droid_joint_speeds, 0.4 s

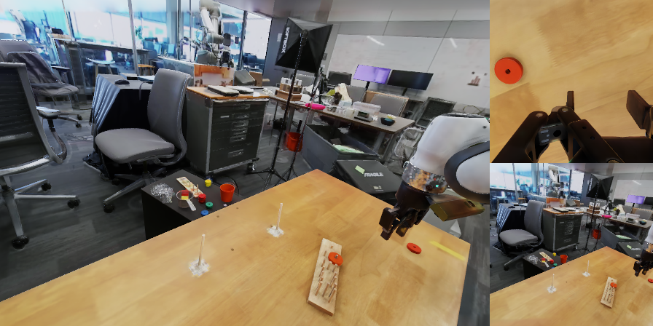R joints -24 40 4 -124 -15 164 14, 509 -161 73, -1 -1 -100, 34 94 -2, 58. Camera 447 486 466, 67 -59 -44, -61 -78 12

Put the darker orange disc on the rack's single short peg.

[-0.22, 0.04, -0.01, 0.01, -0.01, 0.03, -0.21, 0.34]
